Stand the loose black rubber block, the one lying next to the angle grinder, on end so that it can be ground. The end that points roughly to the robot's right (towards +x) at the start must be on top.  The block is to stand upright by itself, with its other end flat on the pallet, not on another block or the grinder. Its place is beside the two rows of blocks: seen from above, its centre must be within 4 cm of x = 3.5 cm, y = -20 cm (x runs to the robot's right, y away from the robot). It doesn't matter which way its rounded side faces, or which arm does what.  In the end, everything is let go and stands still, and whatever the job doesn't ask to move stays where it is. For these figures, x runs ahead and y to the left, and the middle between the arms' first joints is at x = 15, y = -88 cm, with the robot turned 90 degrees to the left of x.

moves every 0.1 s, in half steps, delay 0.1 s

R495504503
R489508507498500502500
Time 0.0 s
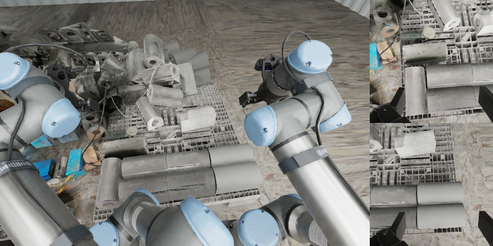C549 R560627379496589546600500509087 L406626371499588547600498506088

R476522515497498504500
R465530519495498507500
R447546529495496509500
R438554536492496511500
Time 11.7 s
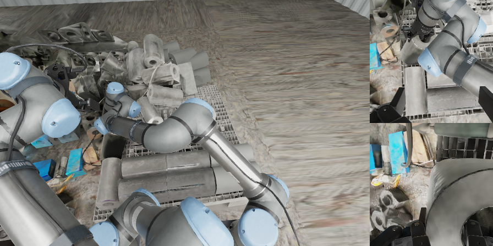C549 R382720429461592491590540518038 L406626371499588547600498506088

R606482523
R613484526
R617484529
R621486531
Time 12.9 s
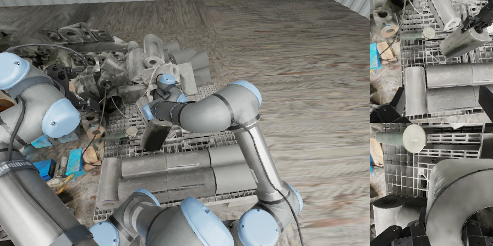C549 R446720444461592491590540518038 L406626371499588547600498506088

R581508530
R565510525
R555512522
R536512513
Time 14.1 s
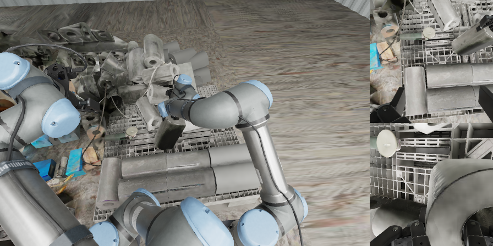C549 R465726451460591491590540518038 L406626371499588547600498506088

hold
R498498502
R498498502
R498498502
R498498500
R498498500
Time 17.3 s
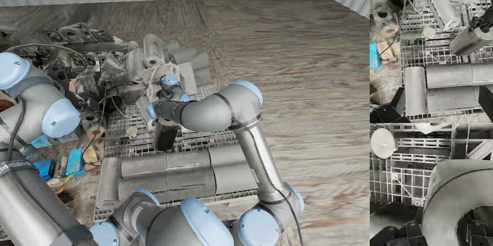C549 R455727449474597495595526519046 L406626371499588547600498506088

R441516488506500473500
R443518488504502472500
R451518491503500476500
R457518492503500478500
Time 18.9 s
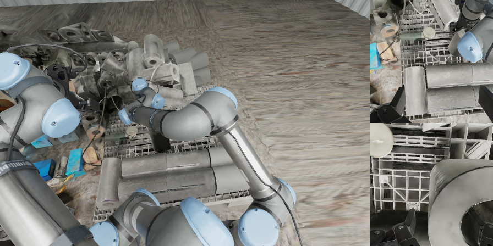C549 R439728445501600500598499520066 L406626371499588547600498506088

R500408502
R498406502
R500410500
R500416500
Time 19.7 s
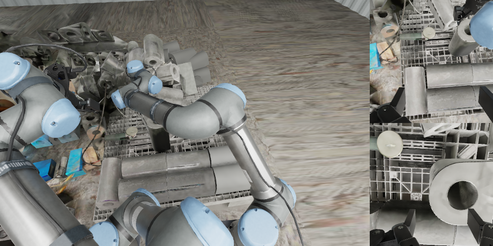C549 R439703445501600501598499520066 L406626371499588547600498506088

R500494500
hold
hold
hold
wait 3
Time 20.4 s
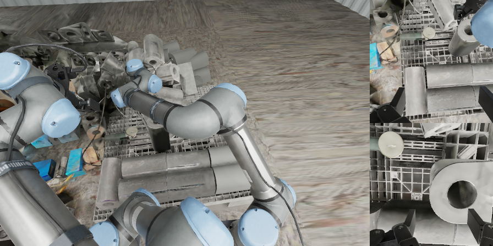C549 R439702445501600501598499520066 L406626371499588547600498506088

hold
hold
hold
hold
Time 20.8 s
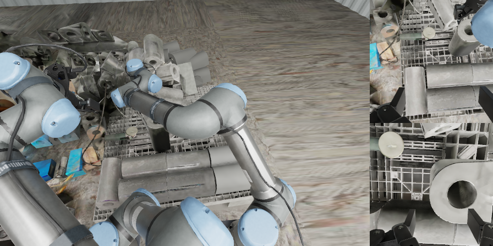C549 R439702445501600501598499520066 L406626371499588547600498506088

hold
hold
hold
hold
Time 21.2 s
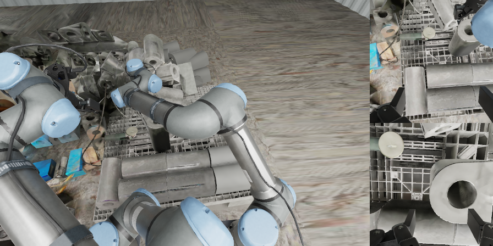C549 R439702445501600501598499520066 L406626371499588547600498506088

hold
hold
hold
hold
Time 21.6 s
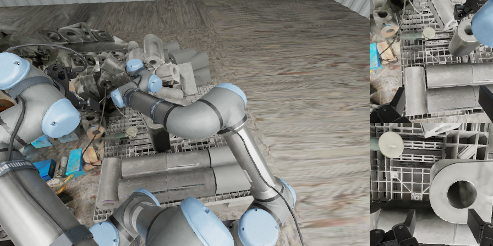C549 R439702445501600501598499520066 L406626371499588547600498506088

done
